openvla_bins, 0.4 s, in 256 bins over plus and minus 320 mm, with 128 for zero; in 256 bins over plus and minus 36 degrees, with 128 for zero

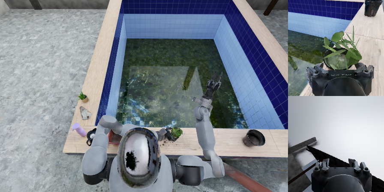R 500 -154 1010, 36 -92 -16, 14 22 -96, 58. L 280 328 1332, 76 5 65, 39 76 -52, 91. Camera 1330, -1 -56 -83

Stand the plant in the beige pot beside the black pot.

128 128 128 128 128 128 146 108 124 110 128 128 128 230
